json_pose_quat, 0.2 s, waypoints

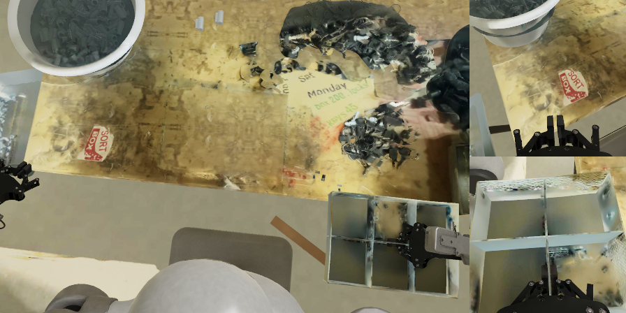R 189 -343 77, 1 72 -69, 100 0 1, 3. L 257 444 130, 75 -29 -59, -36 -93 -1, 4. Camera 151 -7 958, 21 2 -98, 11 -99 0
{"right": {"position": [0.189, -0.343, 0.077], "rotation": [0.276, -0.650, -0.650, -0.280], "gripper": 0.003}, "left": {"position": [0.257, 0.444, 0.130], "rotation": [0.081, 0.876, -0.166, 0.445], "gripper": 0.004}}

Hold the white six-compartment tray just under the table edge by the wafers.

{"right": {"position": [0.177, -0.353, 0.070], "rotation": [0.275, -0.654, -0.648, -0.277], "gripper": 0.000}, "left": {"position": [0.256, 0.444, 0.130], "gripper": 0.003}}
